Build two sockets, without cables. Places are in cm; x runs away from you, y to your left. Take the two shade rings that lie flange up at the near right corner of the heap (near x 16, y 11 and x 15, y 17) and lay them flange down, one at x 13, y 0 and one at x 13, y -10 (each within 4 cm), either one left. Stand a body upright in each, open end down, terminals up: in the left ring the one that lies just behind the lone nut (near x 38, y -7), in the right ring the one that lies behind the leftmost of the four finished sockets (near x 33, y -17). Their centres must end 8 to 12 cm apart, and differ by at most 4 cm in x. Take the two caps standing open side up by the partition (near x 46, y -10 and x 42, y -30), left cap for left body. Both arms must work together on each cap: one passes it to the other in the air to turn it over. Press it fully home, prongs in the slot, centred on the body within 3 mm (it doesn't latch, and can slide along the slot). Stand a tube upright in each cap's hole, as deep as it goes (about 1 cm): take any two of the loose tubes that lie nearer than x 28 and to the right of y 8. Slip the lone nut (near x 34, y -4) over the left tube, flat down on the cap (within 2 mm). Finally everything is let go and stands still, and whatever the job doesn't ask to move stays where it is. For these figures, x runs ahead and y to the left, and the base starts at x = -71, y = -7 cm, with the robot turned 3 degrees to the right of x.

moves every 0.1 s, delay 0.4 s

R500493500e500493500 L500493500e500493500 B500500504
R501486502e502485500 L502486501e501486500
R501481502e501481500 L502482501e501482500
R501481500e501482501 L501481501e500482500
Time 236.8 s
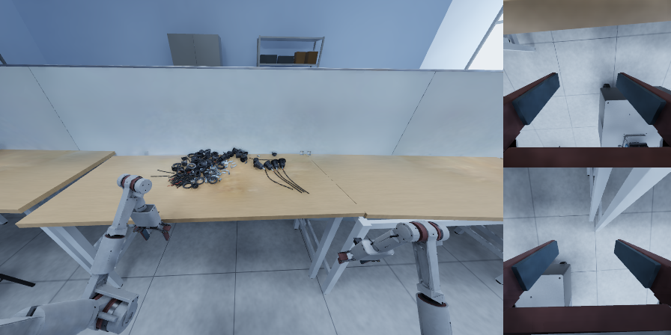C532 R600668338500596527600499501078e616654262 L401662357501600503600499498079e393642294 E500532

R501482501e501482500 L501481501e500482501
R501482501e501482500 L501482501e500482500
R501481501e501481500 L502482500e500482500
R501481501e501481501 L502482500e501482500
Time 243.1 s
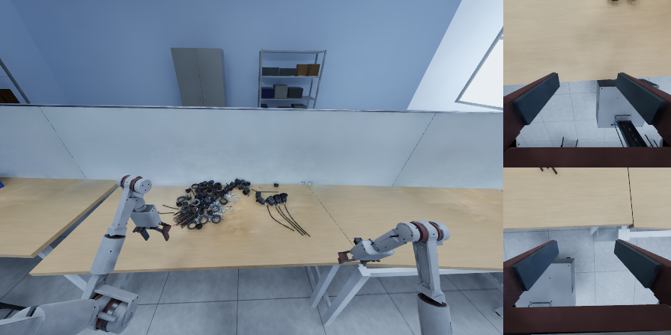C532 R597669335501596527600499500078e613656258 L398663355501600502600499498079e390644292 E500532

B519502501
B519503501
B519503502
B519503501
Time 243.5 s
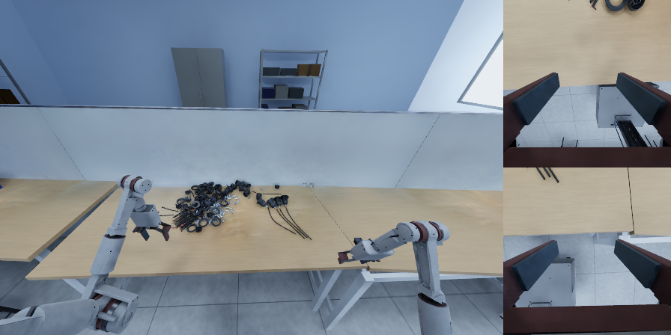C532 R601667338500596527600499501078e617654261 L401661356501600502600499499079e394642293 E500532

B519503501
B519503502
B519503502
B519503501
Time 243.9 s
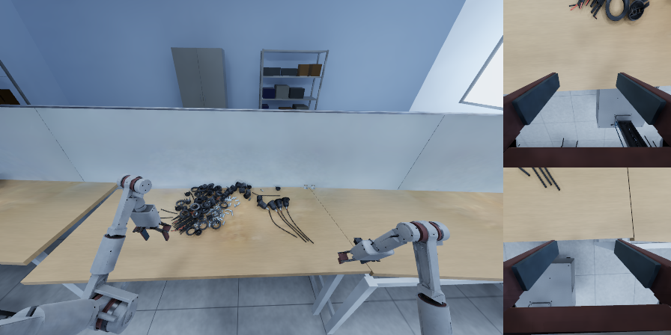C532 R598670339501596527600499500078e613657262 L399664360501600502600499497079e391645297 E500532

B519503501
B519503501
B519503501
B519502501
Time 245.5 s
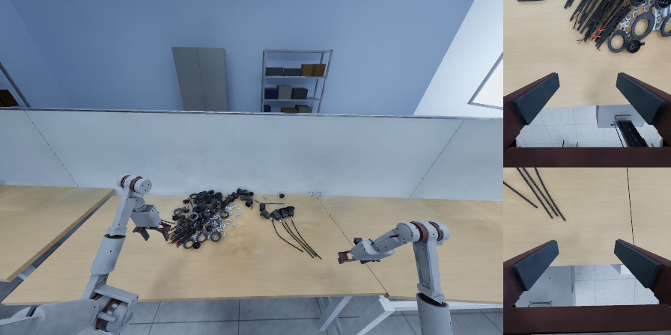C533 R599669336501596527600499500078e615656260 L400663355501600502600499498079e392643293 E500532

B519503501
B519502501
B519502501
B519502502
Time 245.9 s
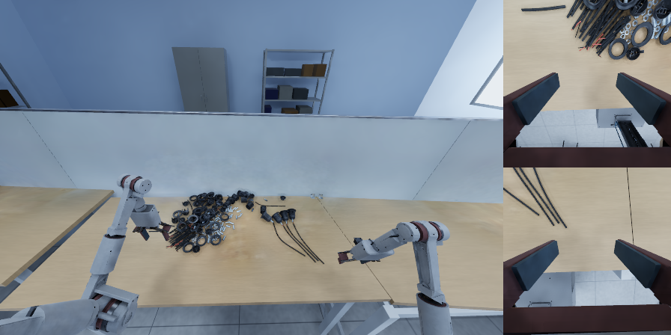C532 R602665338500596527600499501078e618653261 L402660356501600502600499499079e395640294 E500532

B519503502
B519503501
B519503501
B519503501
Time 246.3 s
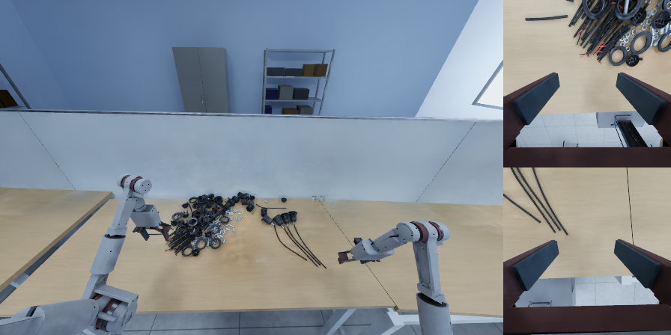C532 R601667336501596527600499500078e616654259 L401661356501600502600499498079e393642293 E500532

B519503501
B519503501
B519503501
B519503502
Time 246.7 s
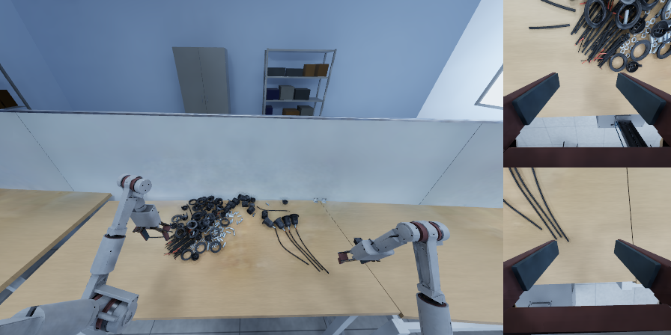C532 R600665339501596527600499501078e616652262 L401659357501600502600499499079e394640294 E500532

B519503501
B519503501
B519502501
B519502501
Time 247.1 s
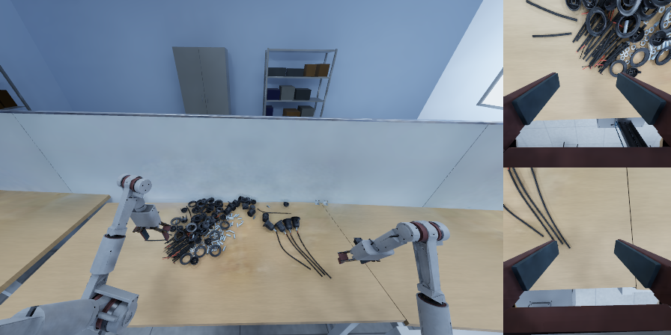C532 R601663333501596527600499500078e616651256 L402658354501600502600499498079e394638291 E500532

B519502502
B519503502
B519503501
B519503501
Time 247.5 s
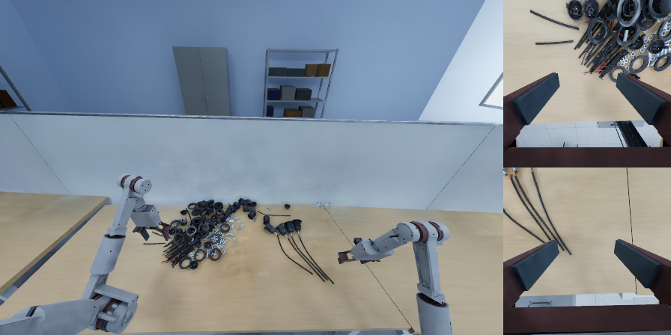C532 R598665338501596527600499501078e614652261 L398659356501600502600499499079e391640293 E500532

B519503501
B519503501
B519503501
B519503502
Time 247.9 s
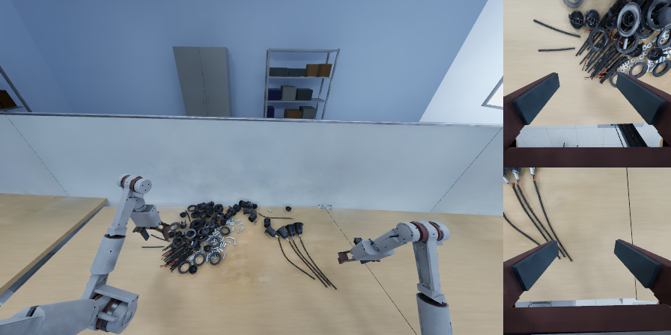C533 R601670335500596527600499502078e618657259 L401664351501600502600499500079e394644288 E500532

B519503502
B519503501
B519502501
B519502501
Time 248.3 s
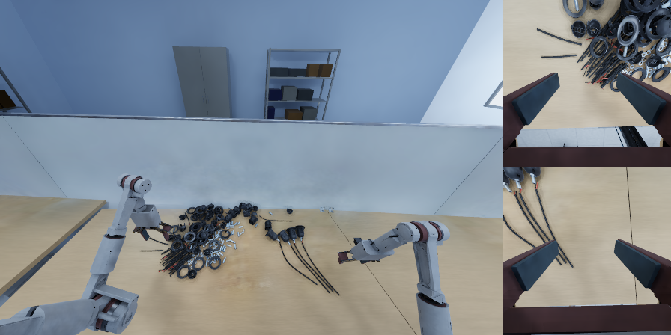C532 R599667339500596527600499502078e616655262 L399662355501600502600499500079e392642292 E500532

B519502501
B519503502
B519503501
B519503501
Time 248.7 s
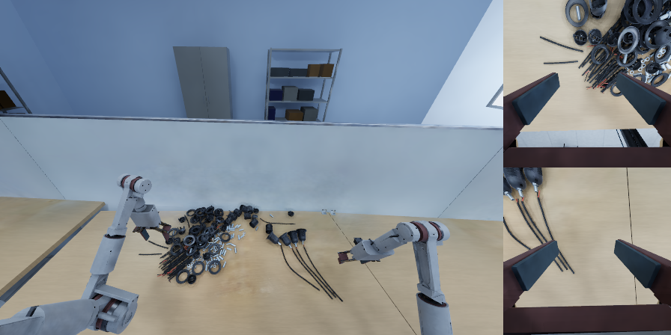C532 R600665338501596527600499501078e616653261 L401660357501600502600499498079e393640294 E500532

B519503501
B519503501
B519503501
B519503501
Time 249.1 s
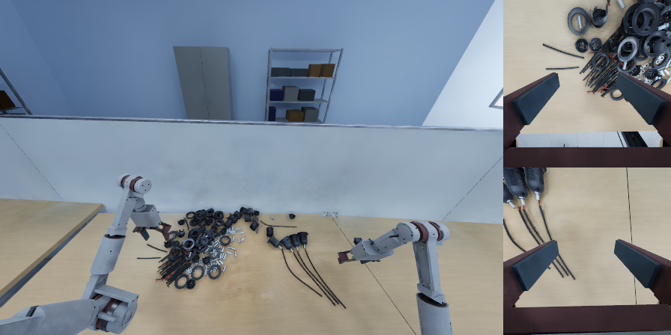C532 R601668336501596527600499499078e616656259 L402663357501600502600499497079e394643294 E500532

B519503502
B519503502
B519502501
B519502501
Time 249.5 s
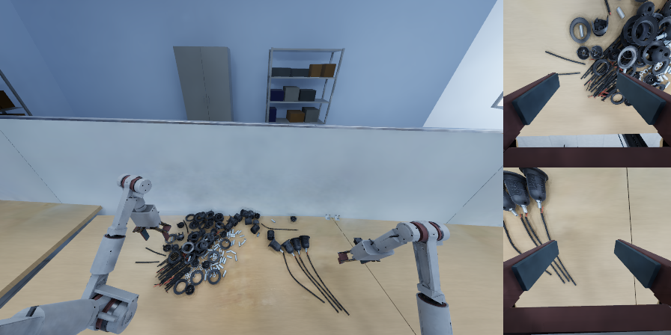C532 R600666337500596527600499501078e616654260 L401660355501600502600499499079e394641292 E500532

B519502501
B519503501
B519503501
B519503502
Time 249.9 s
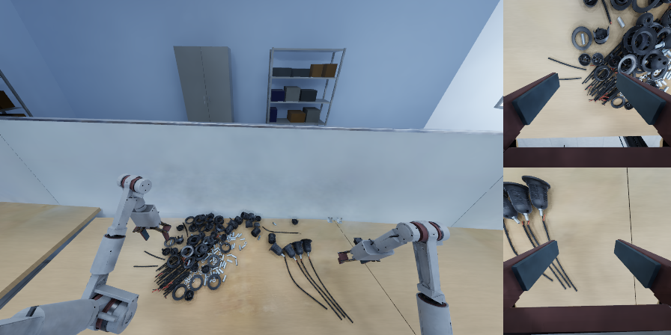C532 R599667337500596527600499501078e615654261 L400661356501600502600499499079e393642293 E500532

B519503502
B519503501
B514502501
B509502501
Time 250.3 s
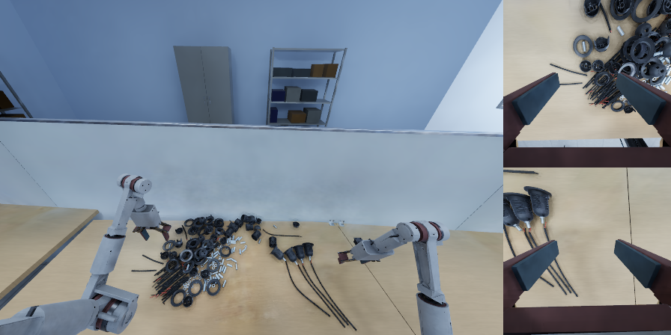C532 R599666337500596527600499501078e616653260 L400660354501600502600499499079e393640291 E500532

B505501500
hold
hold
hold
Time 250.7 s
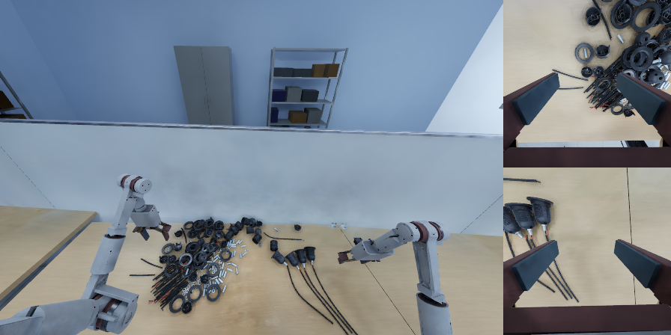C533 R596667336501596527600499499078e611655259 L397662358501600502600499497079e389642295 E500532

hold
E500641
E500641
E500599
E500530
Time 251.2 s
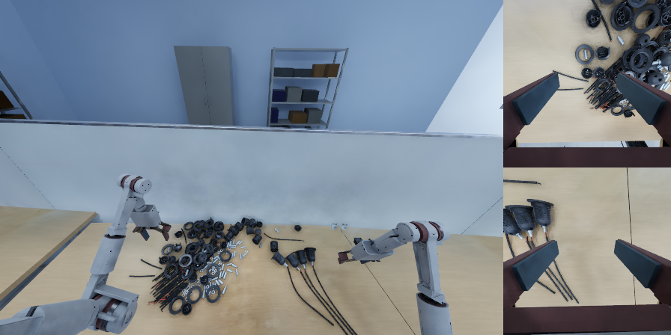C533 R596667336501596527600499499078e611655259 L397662357501600502600499497079e389642295 E500535

hold
hold
L512502493498515498500
L524504485496530496500
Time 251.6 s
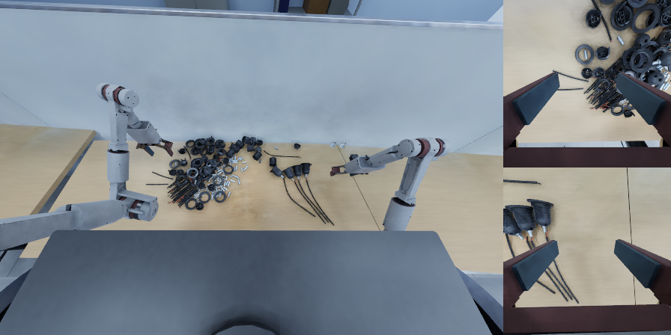C560 R600655330501596527600499500078e615642253 L401649350501600502600499498079e393630287 E500560

L535506479495542494494
L541508475494549492494
L543509473496551490492
L543508473497552488495
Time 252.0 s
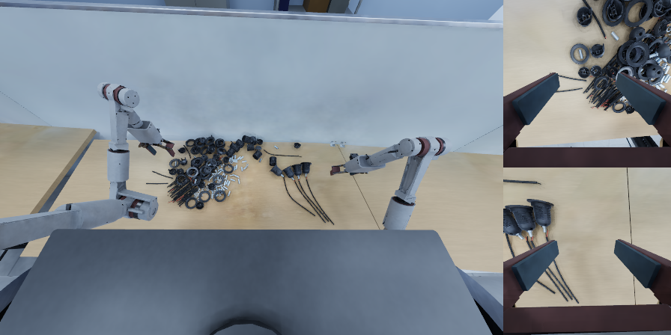C560 R600655330501596527600499500078e615642253 L404650349504600501598497483079e392630287 E500560

L543509472498552486500
L543509473499551484500
L543509472501550482500
L543508473502549480500e501502498
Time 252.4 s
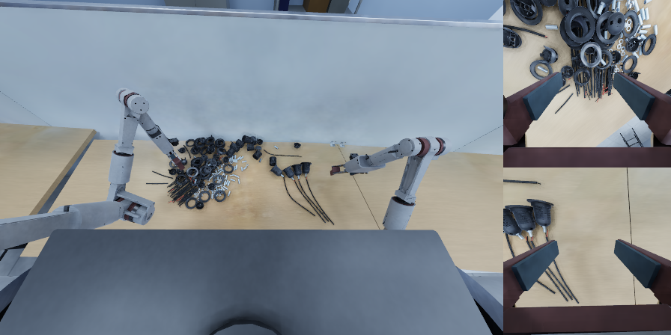C560 R600655330501596527600499500078e615642253 L422653338513598487559482421071e390630286 E500560

L543509473503547479500e503502497
L543509473504546478500
L533511478503535482500
L524512483502525486500
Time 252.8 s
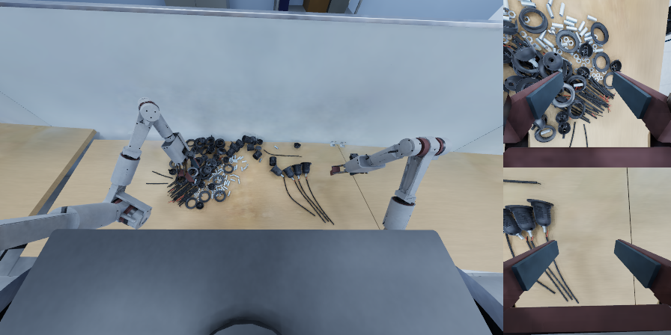C560 R600655330501596527600499500078e615642253 L441657326523594474481478404070e388630286 E500560

L513510490502513493500
L505508496500503498500
L501504499
hold
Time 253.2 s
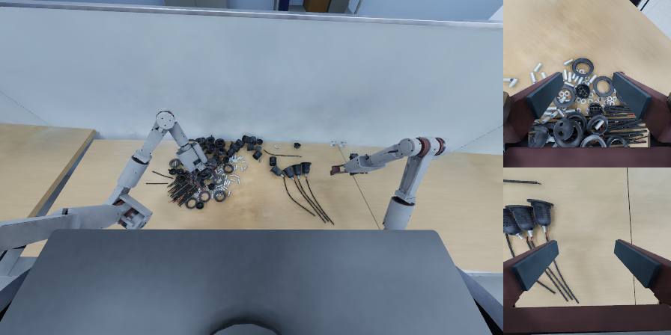C560 R600655330501596527600499500078e615642253 L457661317530588462426497433070e388631285 E500560

hold
hold
L503506498503500503500
L507512496506501505500
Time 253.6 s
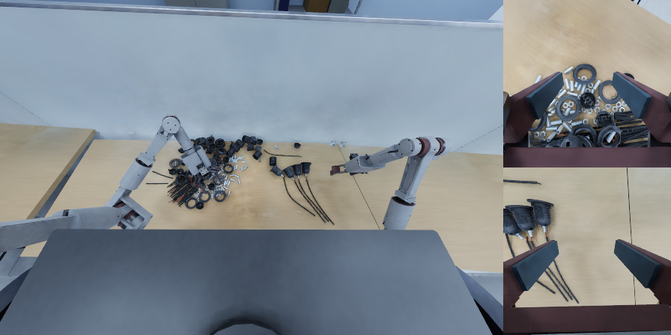C560 R600655330501596527600499500078e615642253 L459664315531586460421501439070e388632284 E500560

L509518493508501506500
L509522493510500508500
L508522492509501507500
L508521492507501506500
L503518495504500504500
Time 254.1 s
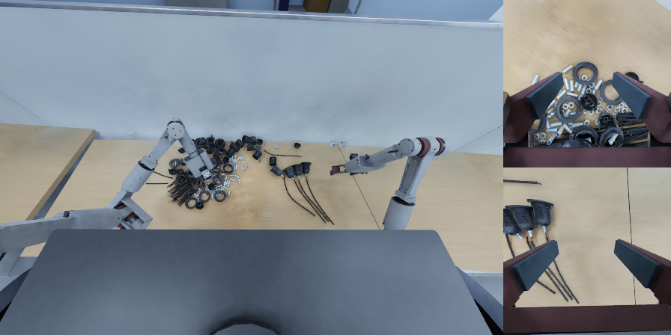C560 R600655330501596527600499500078e615642253 L461668314527590466420501440070e389633282 E500560

L500514497502500502500
L499509499
L500505499
L500502499500500500495
